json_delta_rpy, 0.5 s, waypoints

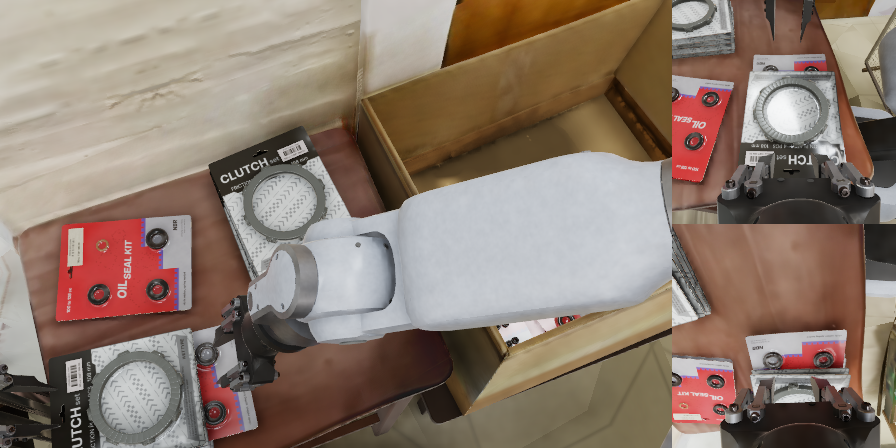R 281 89 90, -3 48 -88, -100 -8 -1, 41. L 250 281 86, 5 -57 -82, -99 -15 4, 41. Camera 119 -29 875, 38 -4 -93, -9 -100 0

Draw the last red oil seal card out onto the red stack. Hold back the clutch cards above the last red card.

{"right": {"position": {"x": -42.1, "y": -27.6, "z": -8.5}, "rotation": {"roll": 3.1, "pitch": 1.1, "yaw": 4.1}, "grip": 0.47}, "left": {"position": {"x": 0.5, "y": -0.3, "z": 0.4}, "grip": 0.47}}
